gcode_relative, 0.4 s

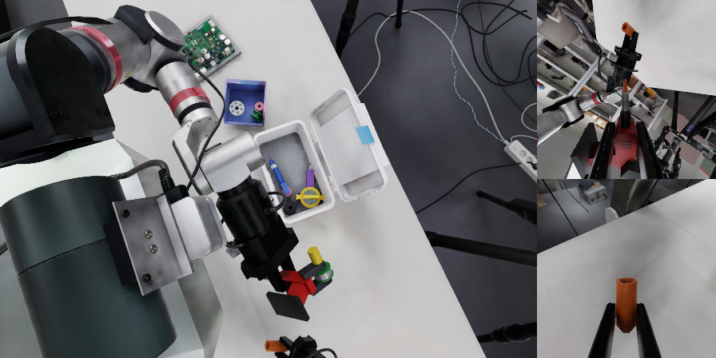R 97 -309 78, -45 51 -73, 66 74 11, 24. L 173 -120 316, 7 -92 -38, 75 30 -59, 26. Camera 182 -23 918, 6 14 -99, 91 -40 0

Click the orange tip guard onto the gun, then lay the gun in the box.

T1 G91 G1 X-3.4 Y7.7 Z0.8 A1.2 B1.1 C-1.0 S0.0
T2 G91 G1 X0.0 Y0.0 Z0.0 A0.0 B0.0 C0.0 S0.0
